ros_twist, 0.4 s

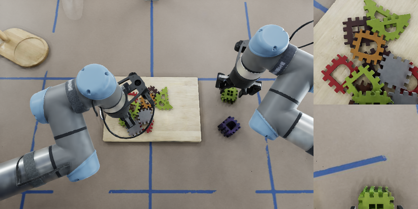R 525 -286 41, 0 0 -100, -25 -97 0, 62. L 443 80 41, 6 -9 -99, -82 -57 0, 47. Camera 195 -17 815, 35 -1 -94, -1 -100 1

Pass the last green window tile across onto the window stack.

right_twist: {linear: {x: -0.015, y: 0.036, z: 0.091}, angular: {x: 0.28, y: 0.00, z: 0.00}}
right_gripper: {position: 0.061}
left_twist: {linear: {x: -0.004, y: -0.009, z: 0.093}, angular: {x: -0.28, y: -0.05, z: -0.06}}
left_gripper: {position: 0.033}
